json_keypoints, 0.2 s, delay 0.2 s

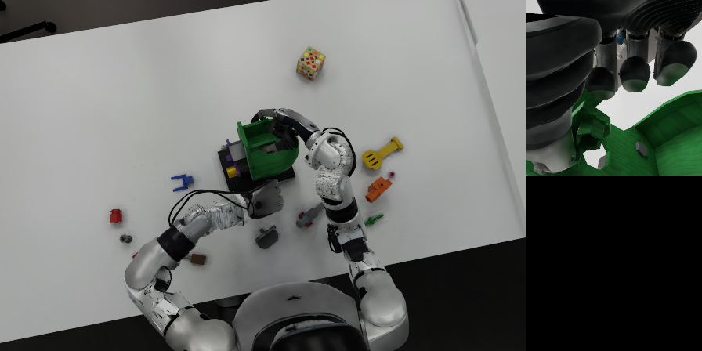R 373 2 216, -7 84 -54, -99 -10 -2, 49, tips -11 -71 135, -12 -133 134, 2 -77 89, 16 -82 84, 33 -86 75. L 271 10 58, 26 2 -96, 7 -100 -1, 32, tips -6 74 134, -7 119 133, 3 80 84, 18 83 80, 32 84 73. Camera 136 38 864, 24 -4 -97, -17 -99 0
{"right": {"points": [381.9, -98.3, 281.3, 407.5, 5.8, 217.1, 338.6, -1.1, 215.9], "thumb": [-10.9, -70.8, 135.0], "index": [-12.4, -132.9, 133.6], "middle": [2.3, -77.4, 89.0], "ring": [16.2, -81.6, 83.8], "little": [32.9, -86.5, 74.9]}, "left": {"points": [239.8, 6.7, 174.2, 273.1, -16.4, 58.3, 269.7, 35.5, 58.7], "thumb": [-5.6, 74.3, 134.3], "index": [-7.5, 119.3, 133.0], "middle": [3.4, 79.6, 83.9], "ring": [17.8, 83.0, 80.2], "little": [32.0, 83.8, 73.4]}}

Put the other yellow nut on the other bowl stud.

{"right": {"points": [381.8, -98.2, 281.3, 400.2, 5.1, 217.1, 345.6, -0.3, 216.2], "thumb": [-10.9, -70.5, 135.1], "index": [-12.3, -132.5, 133.6], "ring": [16.1, -81.6, 83.7]}, "left": {"points": [234.5, 6.8, 167.3, 267.1, -19.0, 51.1, 262.7, 38.3, 51.4], "thumb": [-5.4, 74.7, 134.1], "index": [-7.4, 119.1, 133.0]}}
